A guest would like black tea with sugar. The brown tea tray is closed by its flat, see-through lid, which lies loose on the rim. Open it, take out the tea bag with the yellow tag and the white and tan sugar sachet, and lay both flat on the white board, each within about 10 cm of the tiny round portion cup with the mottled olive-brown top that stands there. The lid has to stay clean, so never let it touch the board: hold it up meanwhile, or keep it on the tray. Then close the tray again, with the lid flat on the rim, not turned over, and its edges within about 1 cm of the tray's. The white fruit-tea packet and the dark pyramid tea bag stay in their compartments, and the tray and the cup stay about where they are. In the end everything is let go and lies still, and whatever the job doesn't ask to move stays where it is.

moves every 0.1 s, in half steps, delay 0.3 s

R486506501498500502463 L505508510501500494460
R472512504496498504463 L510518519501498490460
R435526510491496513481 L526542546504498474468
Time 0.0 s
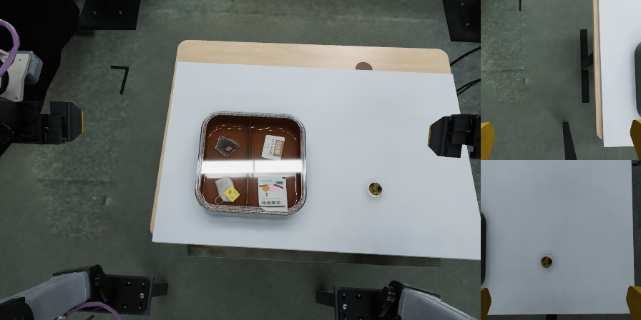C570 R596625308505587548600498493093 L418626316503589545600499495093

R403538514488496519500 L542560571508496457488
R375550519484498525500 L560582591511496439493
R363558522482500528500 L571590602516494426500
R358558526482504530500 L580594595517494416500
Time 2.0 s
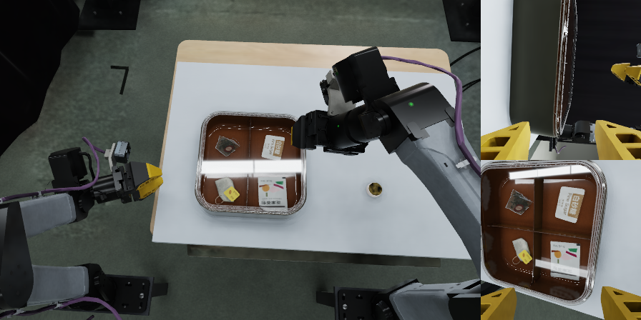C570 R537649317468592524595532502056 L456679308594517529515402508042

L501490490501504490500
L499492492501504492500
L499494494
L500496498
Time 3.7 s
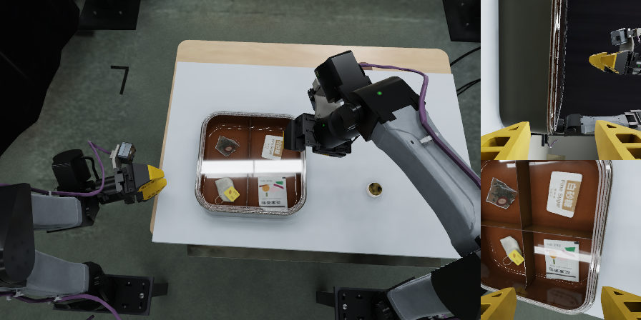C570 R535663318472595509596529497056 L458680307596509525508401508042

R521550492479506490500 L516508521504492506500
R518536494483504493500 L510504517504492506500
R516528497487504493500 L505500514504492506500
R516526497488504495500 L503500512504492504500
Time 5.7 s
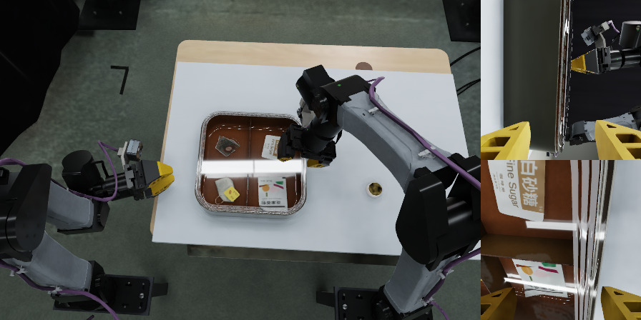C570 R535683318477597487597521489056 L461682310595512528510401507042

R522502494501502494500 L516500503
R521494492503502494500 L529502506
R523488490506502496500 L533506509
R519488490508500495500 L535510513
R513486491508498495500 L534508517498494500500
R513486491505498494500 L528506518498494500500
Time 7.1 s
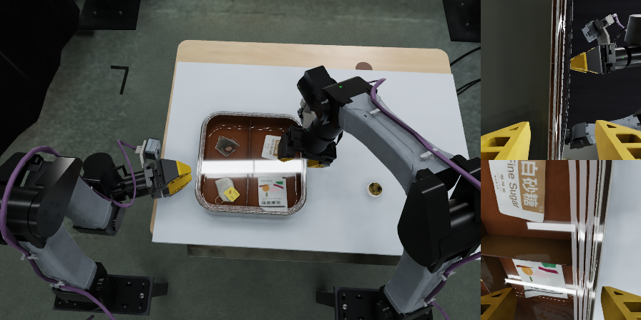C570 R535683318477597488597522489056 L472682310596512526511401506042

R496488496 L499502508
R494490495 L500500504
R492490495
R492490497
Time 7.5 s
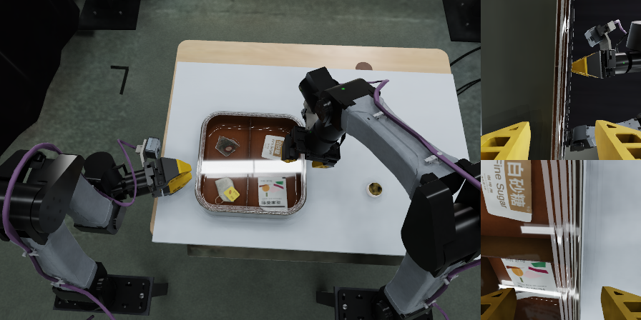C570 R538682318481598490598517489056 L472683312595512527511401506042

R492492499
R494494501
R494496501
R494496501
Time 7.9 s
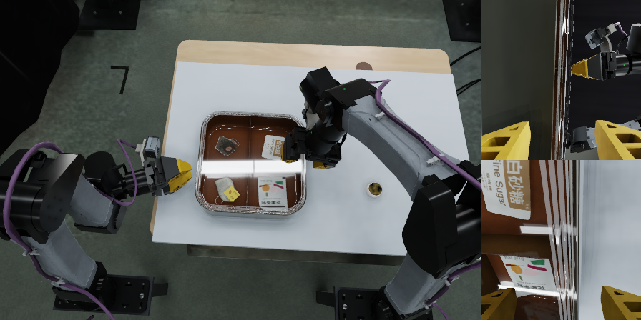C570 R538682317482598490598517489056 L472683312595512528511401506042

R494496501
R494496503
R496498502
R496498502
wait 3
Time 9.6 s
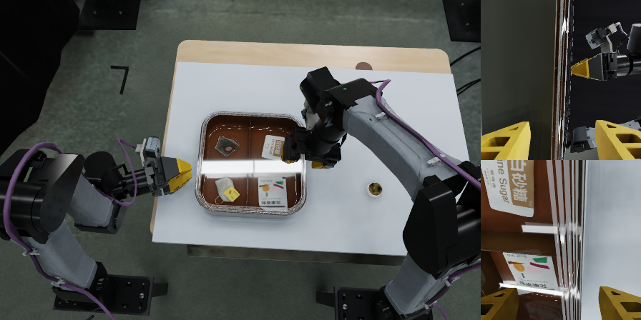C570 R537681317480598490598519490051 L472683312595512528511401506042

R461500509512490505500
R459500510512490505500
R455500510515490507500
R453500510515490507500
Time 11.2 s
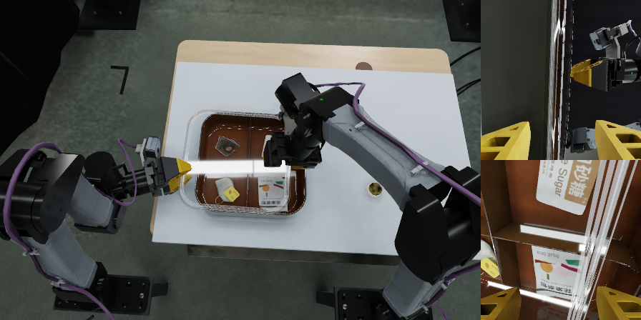C570 R526681316478597496597523503050 L472683312595512528511401506042

hold
hold
hold
hold
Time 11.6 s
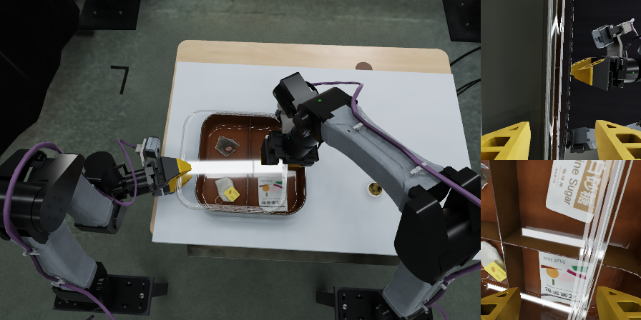C570 R524681317476597498597524504050 L472683312595512528511401506042

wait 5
R510490497 L500500500500500500460
R518476496 L500500500500500500460
R518434498515502507500 L500498500500500500480
R516392503527504516500 L500506498492498501492
R509370533539520511512 L500506498492498501492
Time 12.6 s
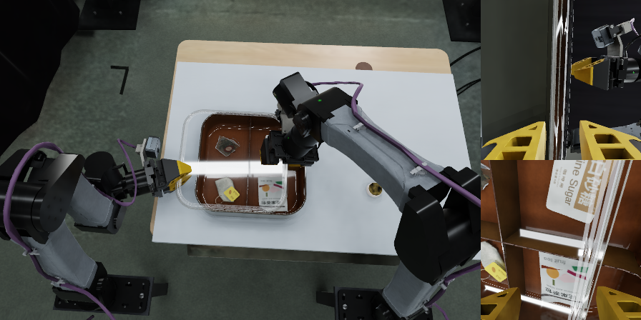C570 R524681317476597498597524505050 L472682312595511528510401504014

R506376570543536504512 L500504498492498501492
R505430602531552489507 L500502498492498501492
R508472622522562478500 L500500498492498501492
R509506606510556477500 L500494498492498501492
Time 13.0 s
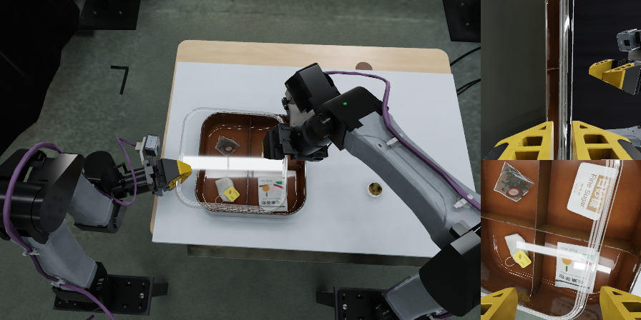C570 R524661319468593517595531506061 L472682312596511528510401503008

R515534577500546476500 L500490498492498501492
R522538540494534478500 L500474498492498501492
R522528524497524484500 L500462498494498501492
R517520517497516488500 L498450498
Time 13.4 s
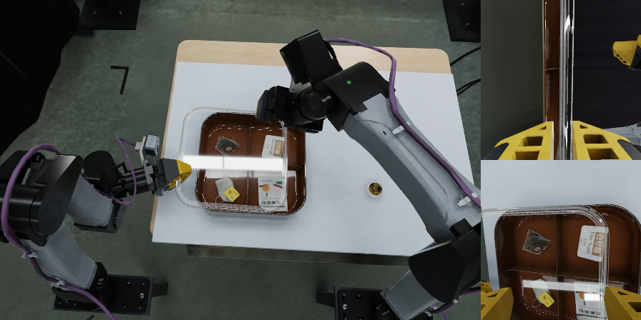C570 R522654333476591533595529490061 L472681312596511527510401503008

R513522515497512488500 L498448498
R513522515497510490500 L498452500
R511520515499510490500 L500460504
R509520513497508492500 L501472506
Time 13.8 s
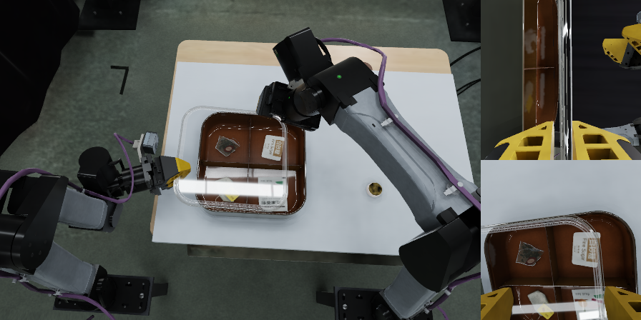C570 R524655335482592534595525483061 L472676312595512528511401506008

R507514509497506494500 L501474508
R504508506 L501472508510500497493
L501466510514502497493
L501464510516502497493
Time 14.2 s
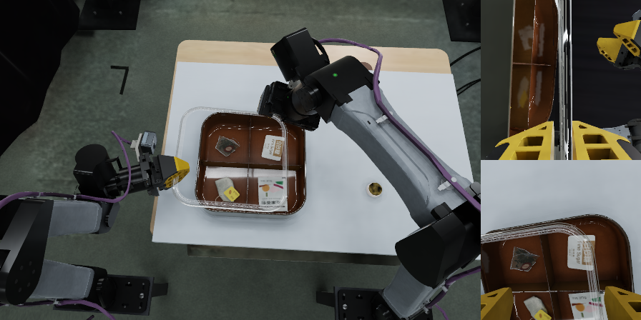C570 R525657337487593534595521479061 L472674311595514528512401512008

L501464510516502497493
L501468508514502499493
L500478504510502499493
L500488500506502499493
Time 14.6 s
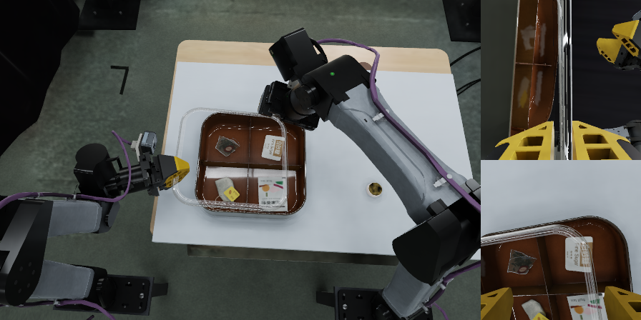C570 R525658337488593534595520478061 L472673311595514528511401512008

hold
hold
L500502496
L502502496
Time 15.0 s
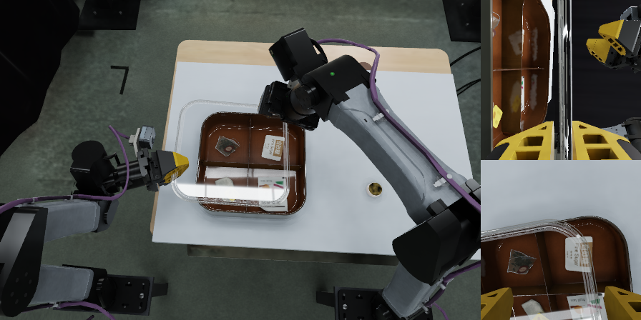C570 R525658337488593534595520478061 L472670313595512528511401507008

hold
hold
hold
L490502505500494500493
L483502510500488500493
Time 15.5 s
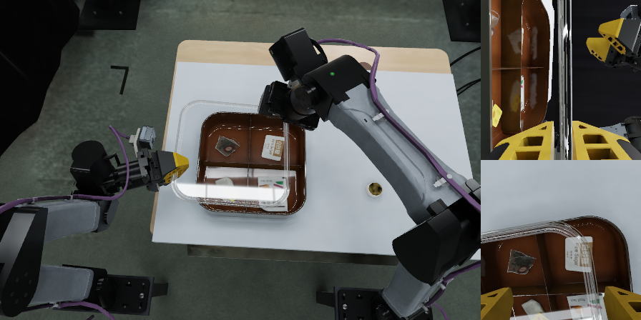C570 R525658337488593534595520478061 L472670312595512528511401507008

L469502519500478500493
L454500528500466500493
L430498544500448500493
L412494556502434500493
R498514500498498498500 L397490567502424500493
R500528498494498497500 L388490574502418500493
R500566498485498491500 L382488576504414500493
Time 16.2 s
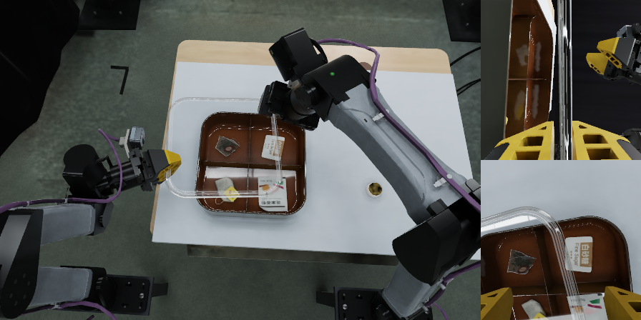C570 R525658337488593534595520478061 L466670315591513540510401509008

R502604498477500486500 L378488577504410498493
R502626496470500482500 L374486575506408497493
R503626494470500482500 L368482576506406497493
R505614492475498484500 L366480572508408499493
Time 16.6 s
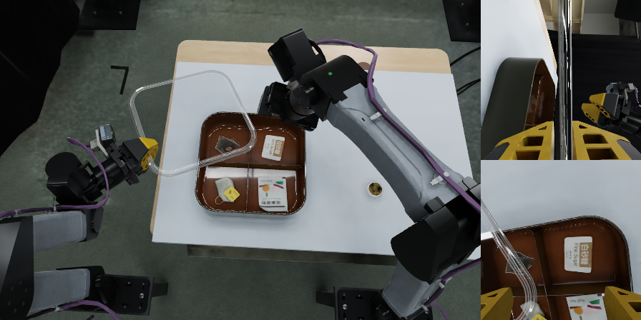C570 R525663337490595530596517477061 L450671326568515572508401514008

R505602492477498486500 L363480570508408499493
R505584494481498490500 L375476565510418499493
R503574494483498491500 L389472560512428499493
R500556498489500493500 L410470546514442499493
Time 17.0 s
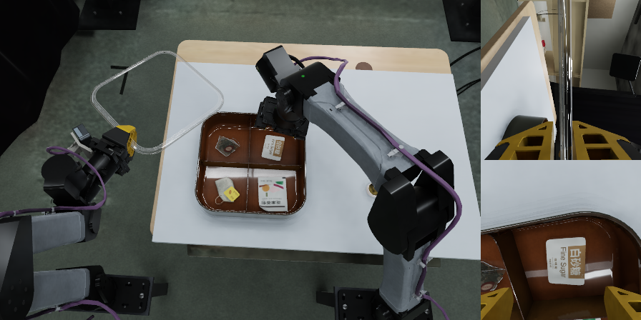C570 R525679337497598518597507476061 L437671334541517589504402517008

R498544500492498495500 L427470534514452497493
R498530502 L448470523514464497493
R498518502 L461468517514474497493
R498512500 L469468515514480497493
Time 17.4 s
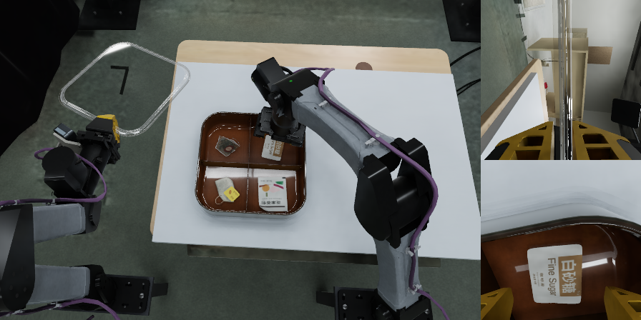C570 R525689336502600509597500475061 L425672341515519597501402519008

R500510502 L473470512514484497493
R500512500 L477470512514486497493
R500512500 L479472512514486497493
R500510500 L483472512514488499493
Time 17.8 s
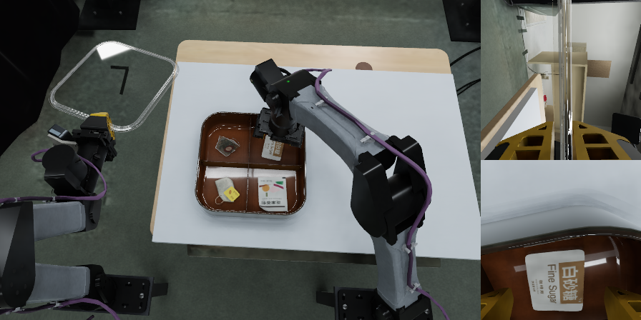C570 R525691336503600509597500475061 L422672342507519598500402519008

R500506500 L487476507512492499493
L492482505508494499493
L498488502
L500494500
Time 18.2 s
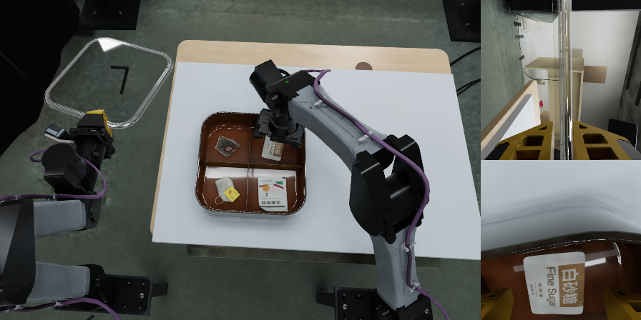C570 R525692336503600508597499475061 L420670343503516599498401516008

hold
hold
hold
R498506502
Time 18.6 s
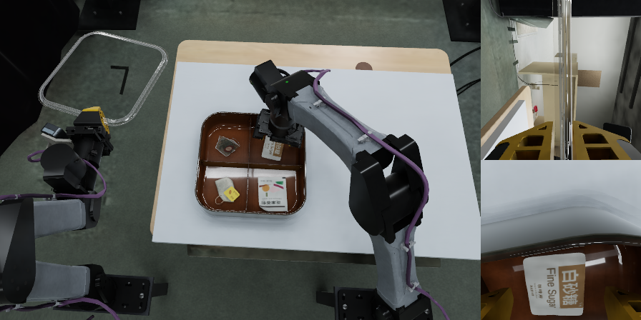C570 R525692336503600508597499476061 L419668344500513599498401513008

R496512504498502500500
R494520504496502498500
R494526503
R498528496494500497500
R499528494494500497500
R500524496494500497500
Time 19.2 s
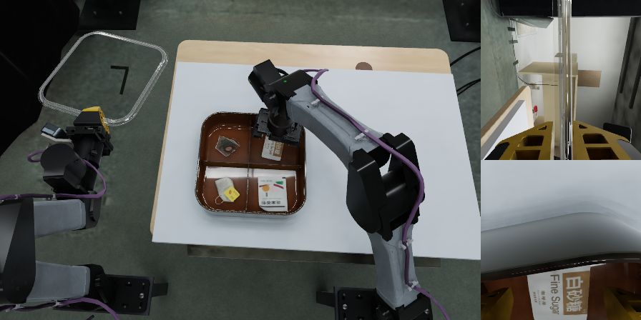C570 R525694338503600507597499476061 L419668344500513599498401513008

R500520496
R500514496
R501514492
R501514492496502498495
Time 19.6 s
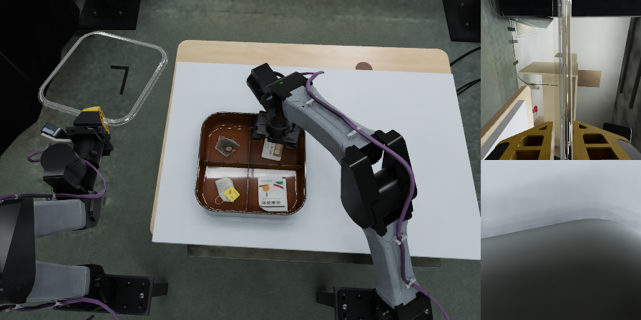C570 R524698338505600505597497476061 L419668344500513599498401513008

R501514492496502498495 L500504500
R501514492 L500506500
R503514492 L500506500
R501514492496500496483
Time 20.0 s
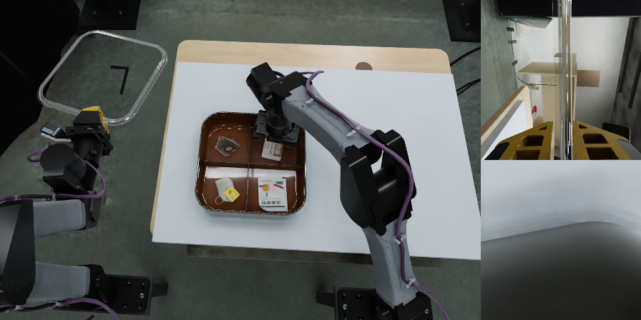C570 R524698338504600505597497476058 L419668344500513599498401513008

R503514492496500496483
R505514492496500496491
R505514490496500496492
R505512492496500496492
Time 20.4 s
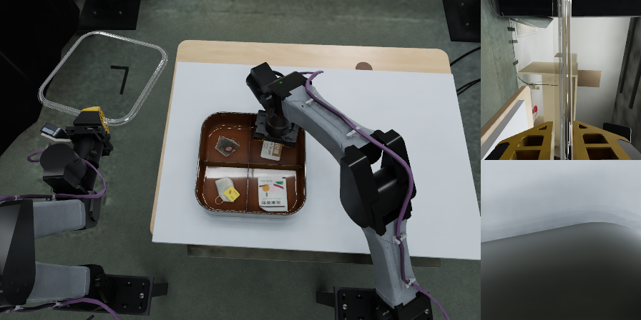C570 R524698338504600505597498476049 L419668344500513599498401513008

R505512492496500496492
R505504492
R505496492498500498490
R505474492502500502490
R505454492506500503490
R505422492513500507490
R505390494519500510490
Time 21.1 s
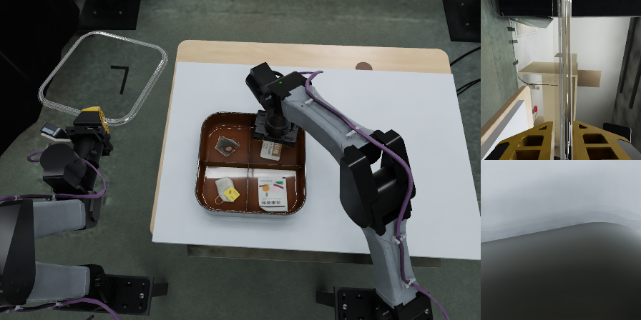C570 R524698338504600506597498476048 L419668344500513599498401513008

R502364500525500514490
R497342508534500519490
R495352510532500517490
R497376506527500516490
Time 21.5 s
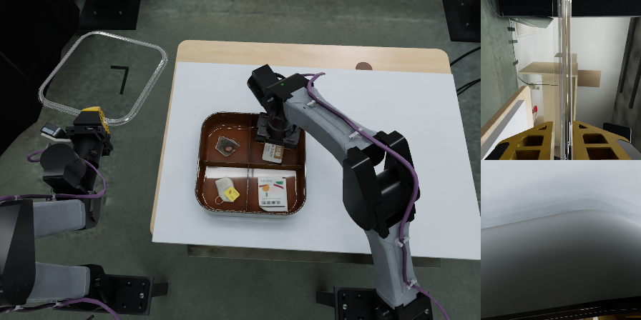C570 R525696336504600505597497476048 L419668344500513599498401513008

R499410506519502510504
R498426504517502509500
R498430504515500509490
R498430504515500509490
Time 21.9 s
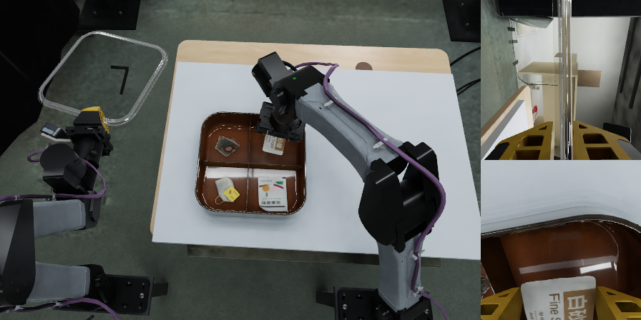C570 R524684337499599514597504476047 L419668344500513599498401513008

R498430504515500509490
R498430504515500509490
R498432504515500509490
R498442504515500507490
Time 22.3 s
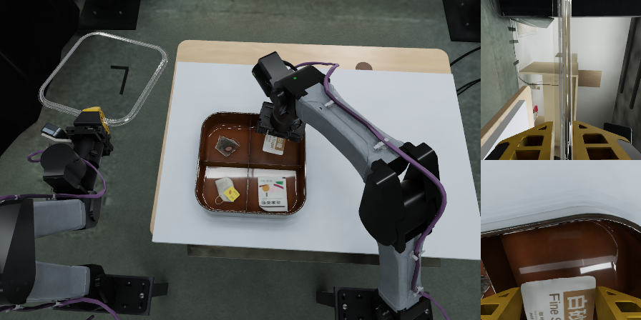C570 R524683337499599514597504476047 L419668344500513599498401513008

R498460504510500505504
R500484502
R500502502500500500490
R500508502
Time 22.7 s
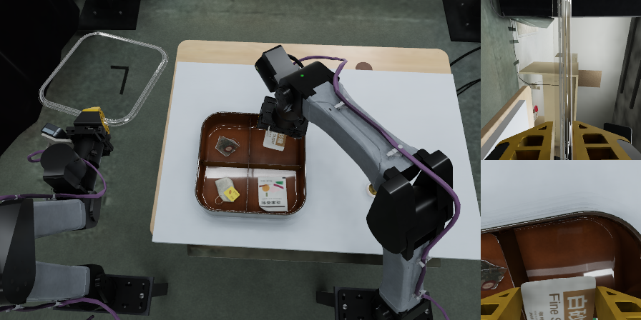C570 R524676337496598520597509477047 L419668344500513599498401513008

R500508502
R500508502
R500508502
R500506502
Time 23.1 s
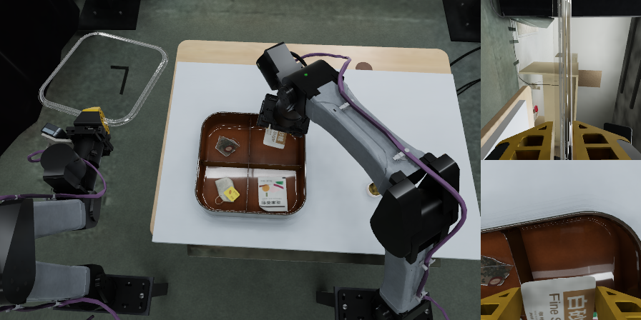C570 R524674337495598521597510477047 L419668344500514599498401514008

R500506502
R500506502
R500506502
R500506502
R512506497
R521506492498498498490
R552506475497494494490
R579494467499490494504
R613478462502486496500
R628460467508482499490
R627466465510478499490
R623480459508476497490
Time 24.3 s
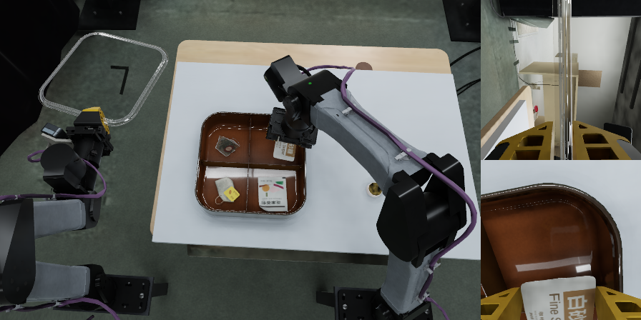C570 R533680330500599513598503479047 L419668344500514599498401514008

R609512461506474497490
R599536465506474497490
R576558477506476499504
R553568491508480501500
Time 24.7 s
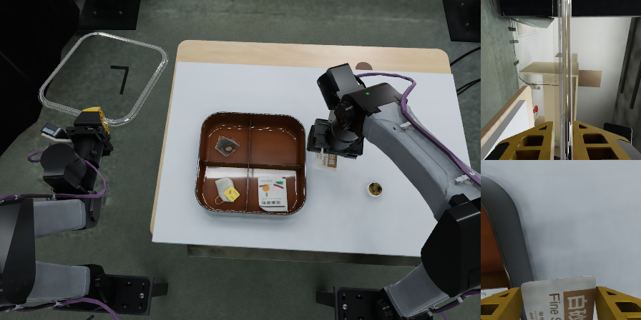C570 R555678322503599512599499484047 L419668344500514599498401514008

R529562508508484503490
R515554517506486503490
R504544522502490504490
R501546516494494504490
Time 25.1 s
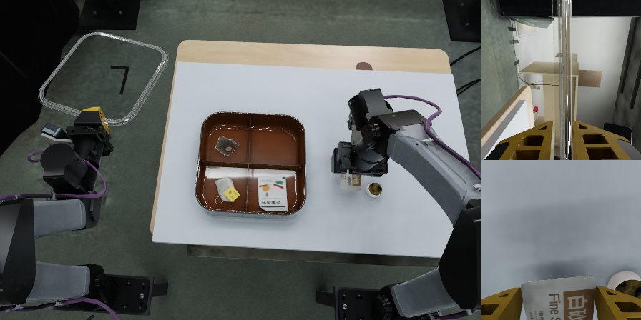C570 R569689315505600507600496491048 L419668344500514599498401514008

R501542506492496505490
R499532506494498504504
R497518508
R497510508498500504490
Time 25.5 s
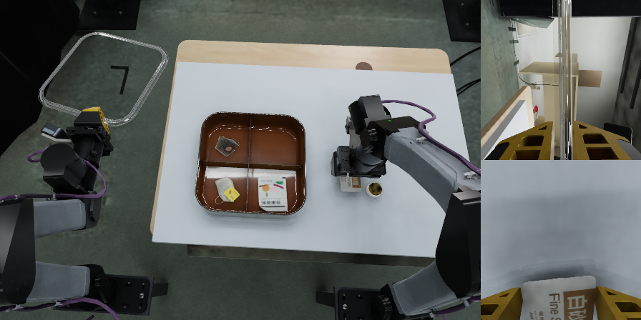C570 R570696316505600506600495496047 L419668344500514599498401514008

R497506508
R497504506
R497502508
R497502508501500506504
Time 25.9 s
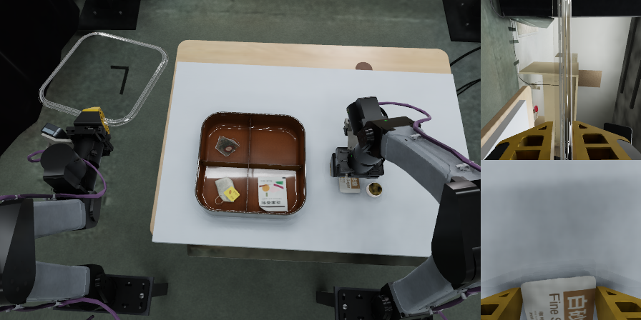C570 R570698316505600505600495496047 L419668344500514599498401514008

R497502508
R499502506502500504490
R498502504
R498502504
